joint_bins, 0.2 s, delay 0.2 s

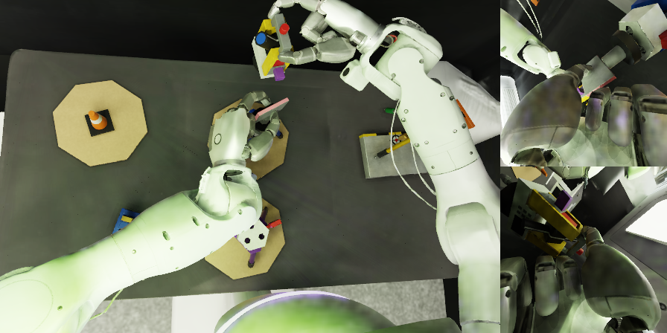R joints 78 -25 30 54 -68 27 14, 616 -24 346, -10 90 -42, -99 -11 0, 61, tips -58 -55 202, -57 -128 201, -29 -73 101, -9 -77 96, 11 -85 87. L joints 77 -36 -7 101 -64 -54 -32, 528 -25 234, 48 -79 -37, 84 53 -4, 11, tips -41 86 191, -42 106 192, -23 80 98, -2 81 92, 15 86 84. Camera 324 163 857, 14 -20 -97, -11 -98 19

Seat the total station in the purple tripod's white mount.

128 128 128 128 128 128 128 131 128 128 128 128 128 128 128 128 128 128 128 128 128 128 128 127 128 128 127 128 128 129 0 128 128 128 128 128 128 128 128 128 128 128 128 128 128 128
